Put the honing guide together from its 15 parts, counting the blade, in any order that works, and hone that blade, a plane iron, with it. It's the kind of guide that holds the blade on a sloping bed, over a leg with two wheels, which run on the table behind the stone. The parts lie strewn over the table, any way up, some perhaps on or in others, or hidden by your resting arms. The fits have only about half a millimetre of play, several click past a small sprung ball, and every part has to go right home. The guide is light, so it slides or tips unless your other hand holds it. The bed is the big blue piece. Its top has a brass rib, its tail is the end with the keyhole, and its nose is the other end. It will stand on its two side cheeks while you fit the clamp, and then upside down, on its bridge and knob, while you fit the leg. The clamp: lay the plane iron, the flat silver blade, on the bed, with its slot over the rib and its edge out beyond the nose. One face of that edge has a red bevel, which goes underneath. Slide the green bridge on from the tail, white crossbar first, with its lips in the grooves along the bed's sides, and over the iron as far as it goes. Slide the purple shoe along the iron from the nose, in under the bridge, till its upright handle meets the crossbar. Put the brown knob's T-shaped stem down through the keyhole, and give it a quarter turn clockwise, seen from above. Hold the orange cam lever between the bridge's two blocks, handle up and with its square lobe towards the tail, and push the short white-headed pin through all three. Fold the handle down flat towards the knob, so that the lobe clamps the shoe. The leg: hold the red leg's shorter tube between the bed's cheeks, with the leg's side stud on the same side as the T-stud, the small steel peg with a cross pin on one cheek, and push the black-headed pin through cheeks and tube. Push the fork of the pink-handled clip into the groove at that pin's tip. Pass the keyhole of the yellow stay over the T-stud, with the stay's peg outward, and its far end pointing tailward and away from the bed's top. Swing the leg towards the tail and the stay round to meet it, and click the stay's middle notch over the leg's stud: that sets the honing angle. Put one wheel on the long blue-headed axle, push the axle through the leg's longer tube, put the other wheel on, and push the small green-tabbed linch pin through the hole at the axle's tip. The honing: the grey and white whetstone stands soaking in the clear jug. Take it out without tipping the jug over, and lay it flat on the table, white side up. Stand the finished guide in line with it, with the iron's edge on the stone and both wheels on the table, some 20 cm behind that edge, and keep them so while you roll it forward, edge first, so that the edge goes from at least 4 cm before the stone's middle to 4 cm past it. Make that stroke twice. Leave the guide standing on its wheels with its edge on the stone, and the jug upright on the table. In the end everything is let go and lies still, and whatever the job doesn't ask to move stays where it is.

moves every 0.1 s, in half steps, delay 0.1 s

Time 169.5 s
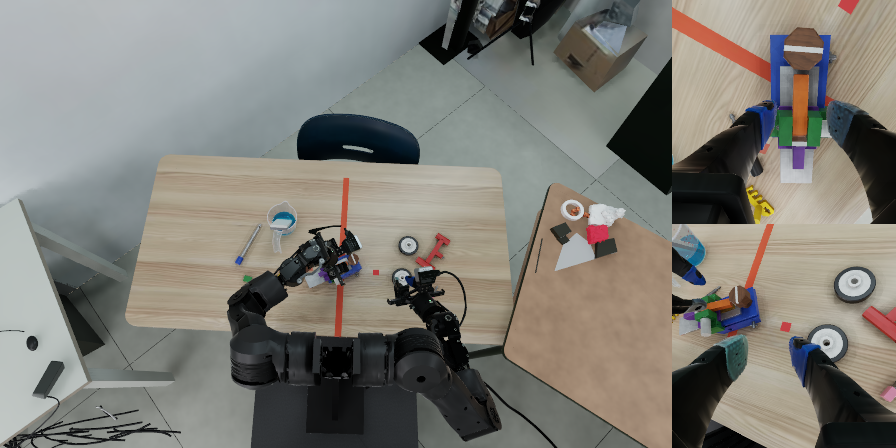C570 R543792317463560571592531522030e572745231 L502810334532594515542500409037e445757291

hold
hold
hold
L503504499
L504510500
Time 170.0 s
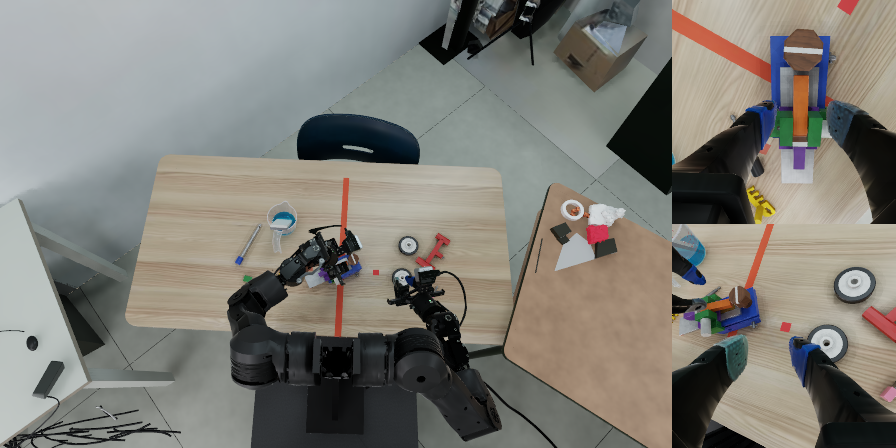C570 R543791317463560571592531522030e572745231 L502809334533593515541500409037e445757291

L504516500
L508516498
L511516497
L511514497
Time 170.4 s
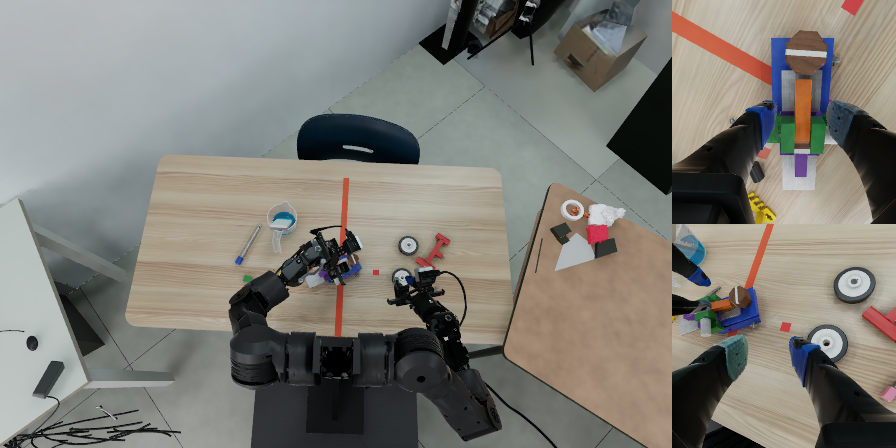C570 R543792317463560571592531522030e572745231 L503812335532593516541501409037e446757291

L508516498
L508516498
L506510497
L506510497
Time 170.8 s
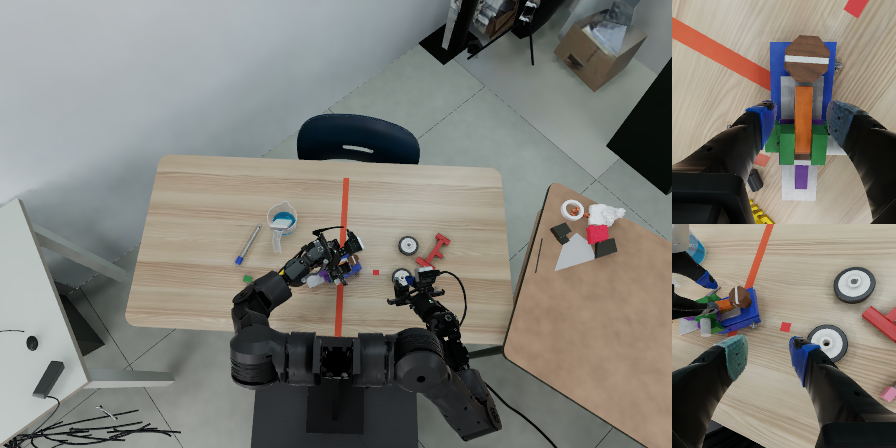C570 R543792317463560571592531522030e572745231 L504814335532593516541501409037e448757291

L508514498
L507516500
L508516498
L508516498
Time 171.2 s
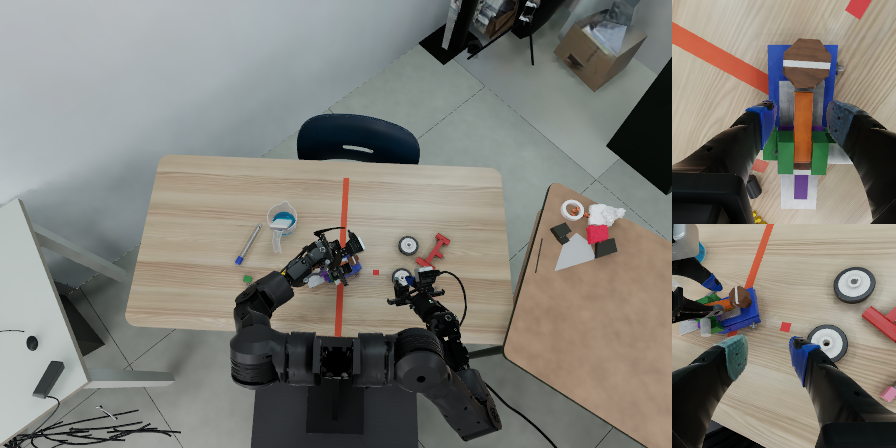C570 R543792317463560571592531522030e572745231 L505817335532593516541501409037e450758291

L508516498
L510516499
L509516501
L505510499
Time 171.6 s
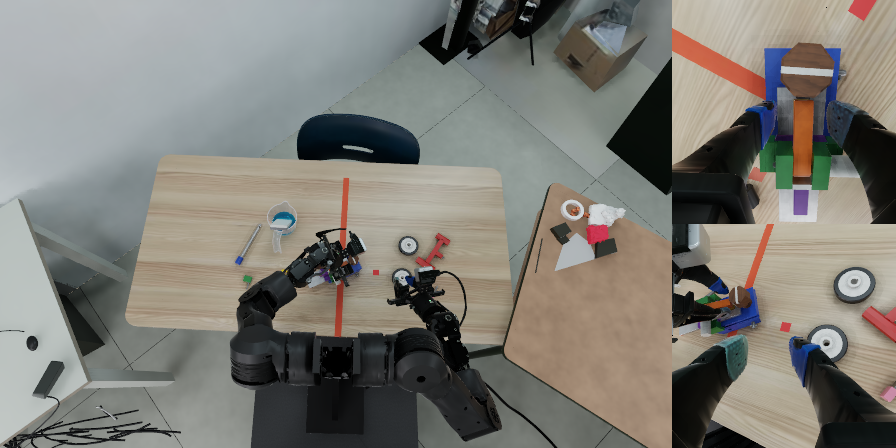C570 R543792317463560571593531522030e572745231 L506820335532593515541501409037e451758292

L504502498
hold
hold
hold
L501502498502500501464
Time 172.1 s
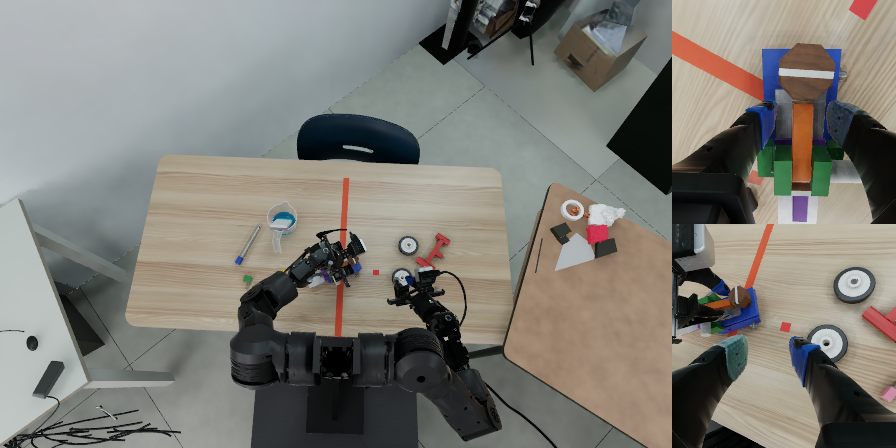C570 R543792317463560571593531522030e572745231 L506821335532593515541500409037e452758292

L503500499502500501464
L503500499501500498479
L502500501501500498487
L502500501501500498488
